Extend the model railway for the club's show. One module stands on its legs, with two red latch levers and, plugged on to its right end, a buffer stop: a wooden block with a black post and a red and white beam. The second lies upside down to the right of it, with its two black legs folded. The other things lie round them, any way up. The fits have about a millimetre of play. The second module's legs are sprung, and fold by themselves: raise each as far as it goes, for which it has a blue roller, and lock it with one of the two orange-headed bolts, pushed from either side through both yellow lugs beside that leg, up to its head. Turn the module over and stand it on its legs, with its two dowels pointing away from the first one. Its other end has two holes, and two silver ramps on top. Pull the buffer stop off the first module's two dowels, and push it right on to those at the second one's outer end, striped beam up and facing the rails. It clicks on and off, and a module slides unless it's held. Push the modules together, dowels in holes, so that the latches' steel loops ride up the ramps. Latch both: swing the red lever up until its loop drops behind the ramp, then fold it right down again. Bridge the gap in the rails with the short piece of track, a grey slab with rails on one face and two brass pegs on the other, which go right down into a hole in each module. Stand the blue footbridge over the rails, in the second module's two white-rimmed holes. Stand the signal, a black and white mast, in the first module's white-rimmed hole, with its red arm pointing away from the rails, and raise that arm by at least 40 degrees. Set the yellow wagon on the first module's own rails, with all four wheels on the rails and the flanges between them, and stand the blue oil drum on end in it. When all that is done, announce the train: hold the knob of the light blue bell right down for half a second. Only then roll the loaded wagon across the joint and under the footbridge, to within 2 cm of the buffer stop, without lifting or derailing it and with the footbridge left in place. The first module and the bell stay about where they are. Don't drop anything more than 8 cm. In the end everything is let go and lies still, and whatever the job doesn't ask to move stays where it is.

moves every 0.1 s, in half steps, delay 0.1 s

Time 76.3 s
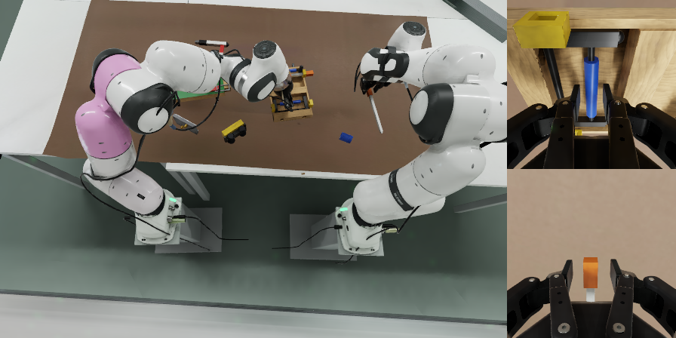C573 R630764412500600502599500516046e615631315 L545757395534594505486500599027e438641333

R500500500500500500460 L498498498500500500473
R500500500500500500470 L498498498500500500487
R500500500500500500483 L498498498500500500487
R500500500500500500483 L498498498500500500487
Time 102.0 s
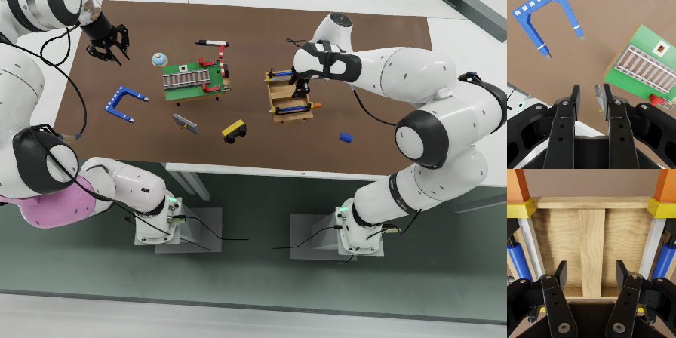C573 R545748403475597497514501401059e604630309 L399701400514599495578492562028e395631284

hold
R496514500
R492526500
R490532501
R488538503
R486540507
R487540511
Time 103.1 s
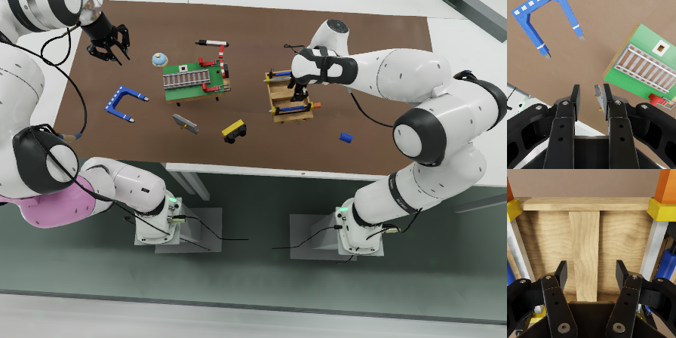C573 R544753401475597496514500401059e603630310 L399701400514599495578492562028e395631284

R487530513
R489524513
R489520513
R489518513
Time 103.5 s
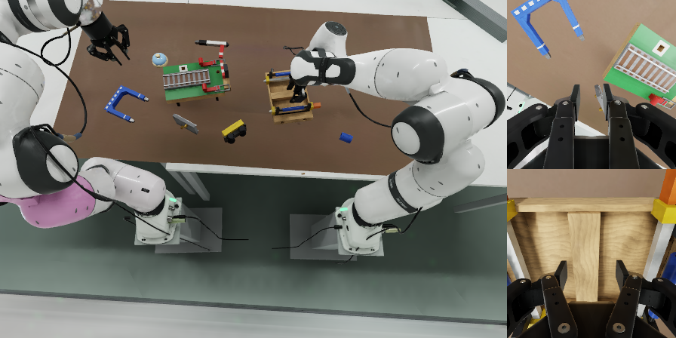C573 R544755402475597496514500401059e603631312 L399701400514599495578492562028e395631284

R489516511
R490512507
R494506506
R496498506
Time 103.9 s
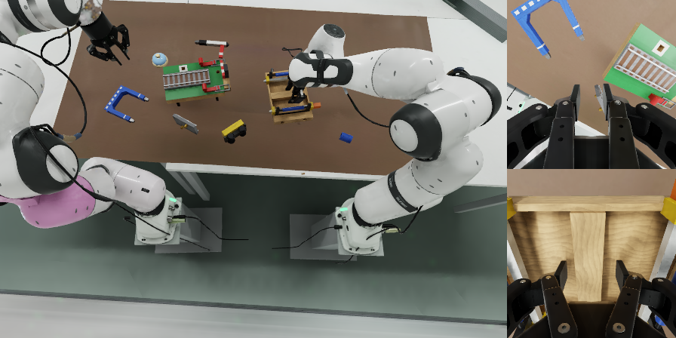C573 R543758402475597497514501401059e602632313 L399701400514599495578492562028e395631284

R498494506
R500494504
R500496502
hold
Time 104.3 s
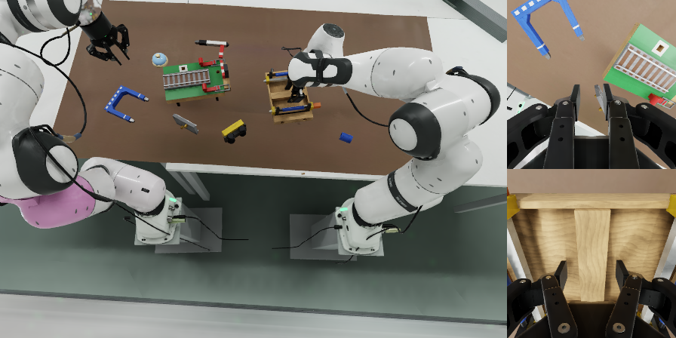C573 R542757403474597498514501401059e602632314 L399700400514599495578492562028e395631284

hold
hold
hold
hold
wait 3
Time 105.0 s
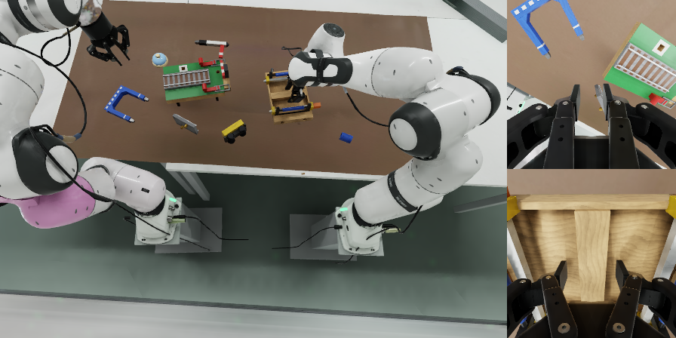C573 R543757403474597497514501401059e602632314 L399701400514599495578492562028e395631284

hold
R500500500500500500460
R502500500500500500460
R502500500500500500460
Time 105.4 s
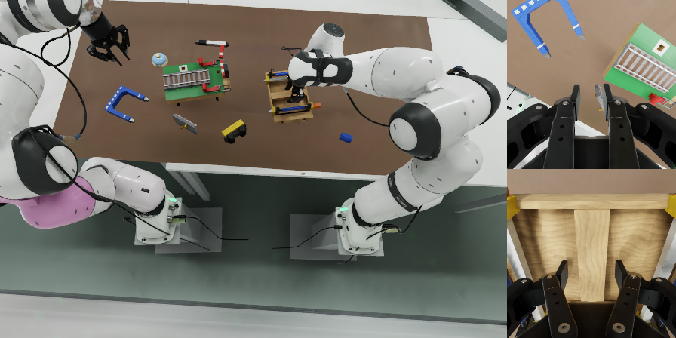C573 R543757403474597497514501401049e602632314 L399701400514599495578492562028e394631283

R502500500500500500460
R500500500500500500470
R500500500500500500470
R500500500500500500470
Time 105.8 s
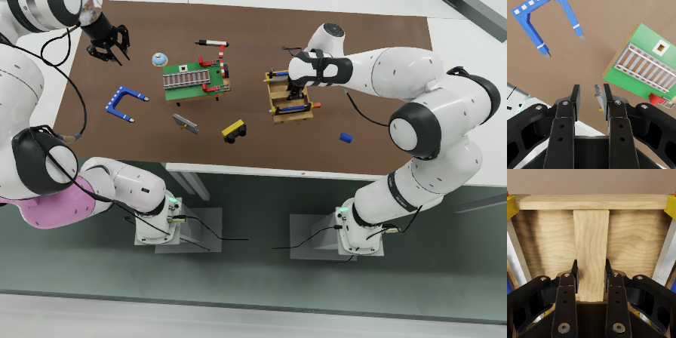C573 R543757403474597497514501401029e602632314 L399701400514599495578492562028e394631283

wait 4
R500478500 L510498505496496496500
R500456500 L523498509490492493500
R494428506504496508490 L545498517481486483508
R491402513509492514490 L565496524473482476508
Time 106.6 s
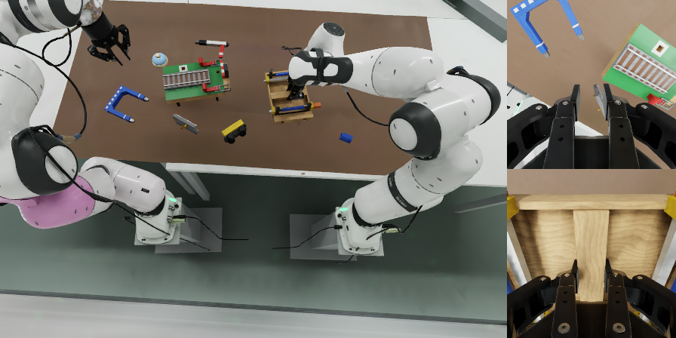C573 R542757403474597496515499401029e602632314 L401701400516599495576491564028e394631284

R483392521518488527490 L576494534466478470514
R479390521524486535490 L579492546462476468507
R477396521526484539490 L581490551460476468510
R481404521528482538490 L581490551458476468505
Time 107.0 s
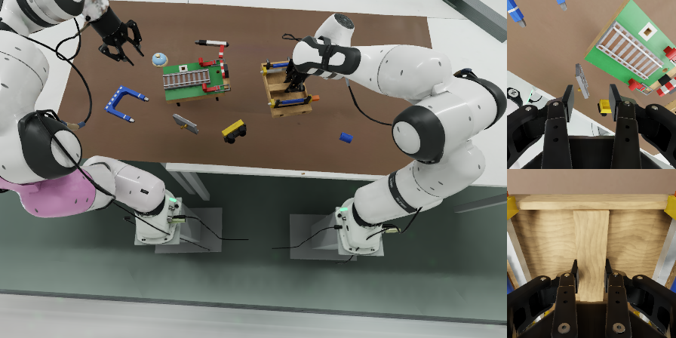C573 R538747407461592499521508402029e603631311 L412701402531594485567489574042e396629292

R481410521528482538490 L583488551458478468512
R481412523528482540490 L583488551460478468508
R481410521528484540490 L583488551462478468511
R479406523528482542490 L581488551462478466500
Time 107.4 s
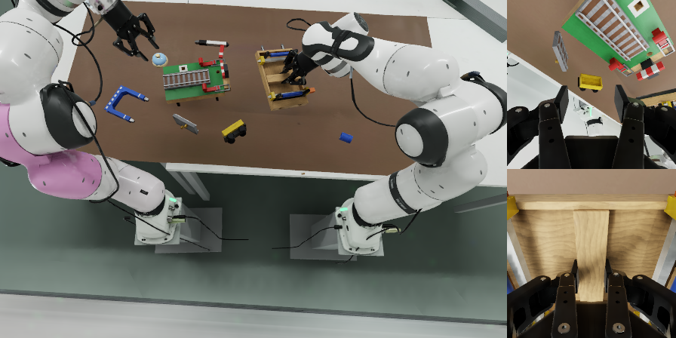C573 R534738411442581505527525407029e605630309 L424700406548583474555495583054e401629306

R477402525528482542490 L581488551462478466511
R475400525526482543490 L581488551464478466507
R474402528526482543490 L581488551464476466511
R472406530526482543490 L581490551464476466500
